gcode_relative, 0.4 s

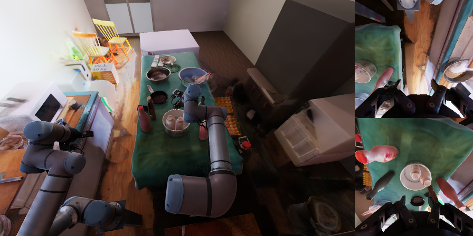R 555 -239 371, 49 12 -87, -24 97 0, 69. L 371 368 399, 46 0 -89, -3 100 -1, 88. Camera -129 -112 1110, 62 -9 -78, -14 -99 0

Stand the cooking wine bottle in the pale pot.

T1 G91 G1 X0.0 Y0.3 Z-1.1 A0.0 B0.0 C0.0 S69.1
